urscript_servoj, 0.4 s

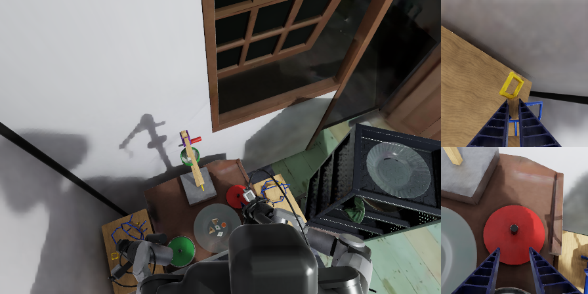R joints -30 -36 62 -90 -3 32 -45, 400 -58 75, 60 41 -69, 57 -82 1, 41. L joints 19 24 -4 -114 -26 83 -67, 189 511 133, 10 74 -66, 54 52 66, 14. Camera 48 59 1342, 46 -1 -89, -4 -100 -1
servoj([-0.5167, -0.6351, 1.0790, -1.5754, -0.0602, 0.5652, -0.7834]) # right
rq_move(153) # right
servoj([0.3273, 0.4121, -0.0618, -1.9881, -0.4520, 1.4469, -1.1614]) # left
rq_move(221) # left

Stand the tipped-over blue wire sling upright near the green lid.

rq_move(152) # right
servoj([0.3071, 0.4104, -0.1768, -2.0585, -0.5803, 1.5261, -1.0921]) # left
rq_move(255) # left
